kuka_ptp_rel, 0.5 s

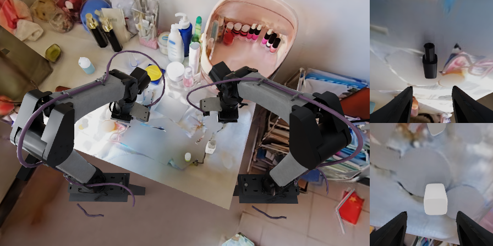R joints 31 102 66 -56 0 -59, 258 -153 59, -1 -1 -100, 100 0 -1, 55. L joints -27 100 61 -59 -20 68, 259 244 55, 4 37 -93, -99 11 0, 45. Camera -39 -5 796, 33 0 -94, 1 -100 0

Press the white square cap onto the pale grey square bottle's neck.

R: PTP_REL {A1 0.25, A2 1.76, A3 -2.53, A4 4.47, A5 0.13, A6 -0.64}
R: GRIP(54.9)
L: GRIP(44.8)
